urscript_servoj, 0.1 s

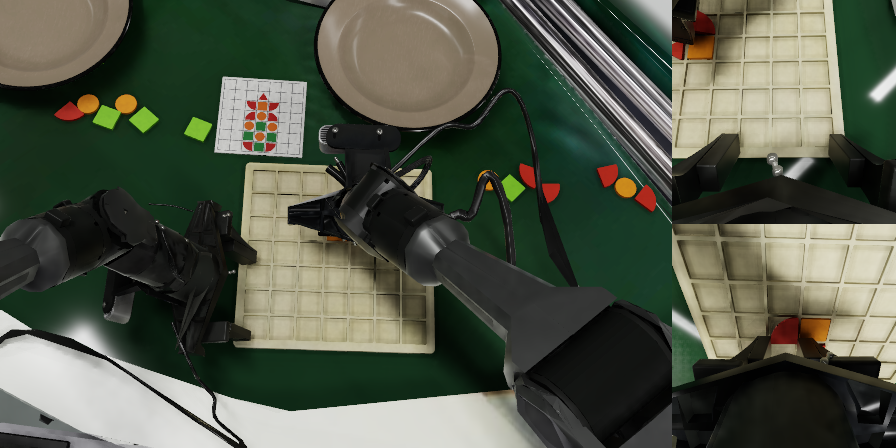R joints 44 117 -73 -18 38 50, 338 -33 24, 33 1 -95, -12 99 -3, 24. L joints -23 98 -38 -57 33 -71, 229 89 21, 7 -51 -86, -100 -10 -3, 76. Camera -7 -1 865, 37 0 -93, 12 -99 5
servoj([0.7601, 2.0432, -1.2777, -0.3198, 0.6689, 0.8790]) # right
rq_move(183) # right
servoj([-0.4083, 1.7082, -0.6663, -0.9866, 0.5814, -1.2429]) # left
rq_move(23) # left

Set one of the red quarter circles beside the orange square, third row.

servoj([0.7607, 2.0462, -1.2692, -0.3028, 0.6630, 0.8749]) # right
rq_move(219) # right
servoj([-0.4109, 1.7417, -0.6492, -0.9729, 0.5828, -1.2585]) # left
